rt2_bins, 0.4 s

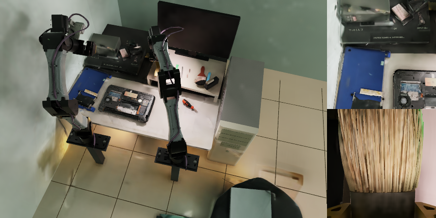R 487 -28 127, 34 4 -94, 3 -100 -3, 45. L 276 275 375, 62 -2 -78, 0 -100 2, 94. Camera -473 -274 1284, 49 12 -86, 23 -97 0

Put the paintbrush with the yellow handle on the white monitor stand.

0 135 131 120 128 129 128 255 128 128 128 128 128 128 0
